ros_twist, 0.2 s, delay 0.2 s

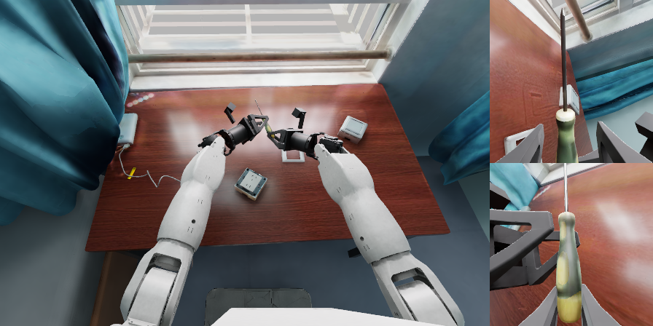R 649 -31 129, 53 75 -39, 47 -64 -61, 19. L 692 0 149, 61 -78 -15, -22 -35 91, 43. Base. Head 0 61. Camera 158 61 824, 48 0 -88, 0 -100 0

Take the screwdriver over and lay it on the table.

right_twist: {linear: {x: 0.000, y: 0.000, z: 0.000}, angular: {x: 0.00, y: 0.00, z: 0.00}}
right_gripper: {position: 0.006}
left_twist: {linear: {x: 0.024, y: 0.014, z: -0.020}, angular: {x: 0.04, y: 0.02, z: 0.04}}
left_gripper: {position: 0.044}
cmd_vel: {linear: {x: 0.000, y: 0.000}, angular: {z: 0.00}}
head: {pan: 0.00, tilt: 0.00}
